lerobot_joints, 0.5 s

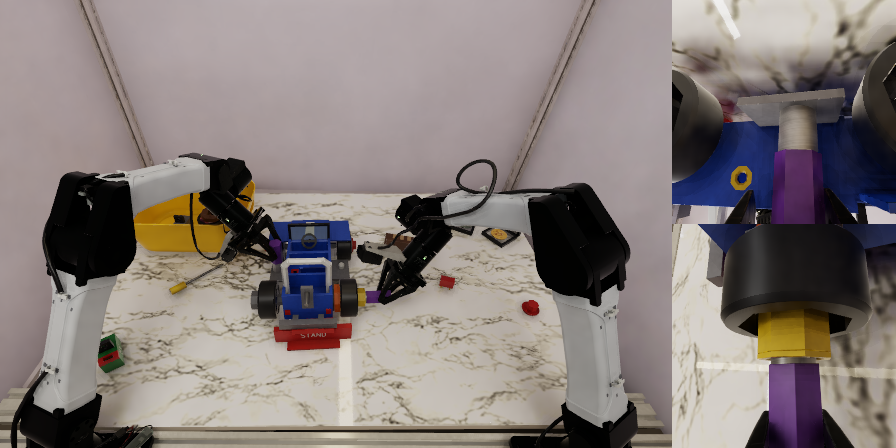R joints 30 122 90 -59 -44 -57, 289 -107 62, -35 60 -72, 92 6 -39, 26. L joints -21 128 109 -68 44 -106, 379 139 105, -19 -66 -72, 98 -14 -12, 41. Camera -161 -1 647, 76 0 -65, 0 -100 1
{"right_j1.pos": 29.5, "right_j2.pos": 122.0, "right_j3.pos": 90.1, "right_j4.pos": -59.4, "right_j5.pos": -44.3, "right_j6.pos": -57.0, "right_grip.pos": 27, "left_j1.pos": -21.0, "left_j2.pos": 127.7, "left_j3.pos": 108.9, "left_j4.pos": -67.5, "left_j5.pos": 44.3, "left_j6.pos": -105.7, "left_grip.pos": 43}

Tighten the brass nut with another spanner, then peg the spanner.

{"right_j1.pos": 29.5, "right_j2.pos": 122.0, "right_j3.pos": 90.1, "right_j4.pos": -59.4, "right_j5.pos": -44.3, "right_j6.pos": -57.0, "right_grip.pos": 0, "left_j1.pos": -17.2, "left_j2.pos": 115.7, "left_j3.pos": 102.1, "left_j4.pos": -74.0, "left_j5.pos": 44.6, "left_j6.pos": -85.7, "left_grip.pos": 44}
